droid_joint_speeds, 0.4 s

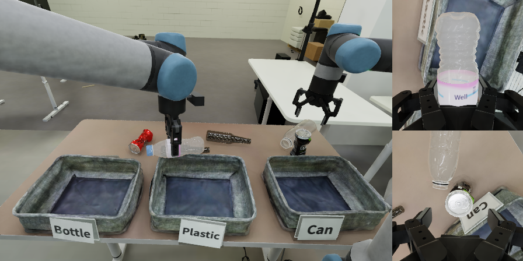R joints -195 -80 101 -111 -90 27, 556 -419 192, -1 0 -100, -67 -74 1, 78. L joints -231 -77 98 -103 -101 25, 401 63 178, -25 0 -97, -93 -27 24, 53. Camera -59 9 552, 83 -2 -56, -1 -100 2

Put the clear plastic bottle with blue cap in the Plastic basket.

[0.00, 0.00, 0.00, 0.00, 0.00, 0.00, 0.08, -0.25, 0.19, 0.22, -0.43, -0.12, 0.09, 0.85]
